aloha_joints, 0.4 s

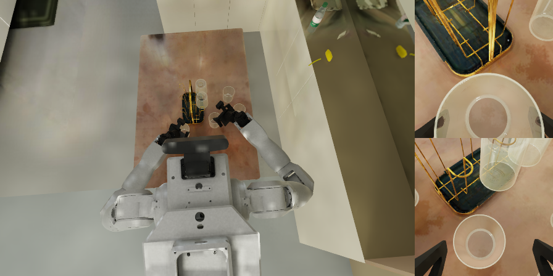R joints -5 -40 28 109 -25 -44 17, 535 -126 163, 51 52 -69, 72 -69 2, 86. L joints -5 34 -29 -110 24 44 3, 476 101 90, 55 -42 -73, -60 -80 1, 79. Camera -33 -21 1410, 32 -2 -95, -7 -100 -1
[-0.081, 0.592, -0.510, -1.915, 0.414, 0.769, 0.060, 0.88, -0.087, -0.703, 0.497, 1.902, -0.430, -0.760, 0.296, 0.95]

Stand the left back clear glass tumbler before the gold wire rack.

[-0.100, 0.569, -0.520, -1.929, 0.392, 0.753, 0.025, 0.71, 0.042, -0.688, 0.467, 1.935, -0.465, -0.746, 0.142, 0.96]
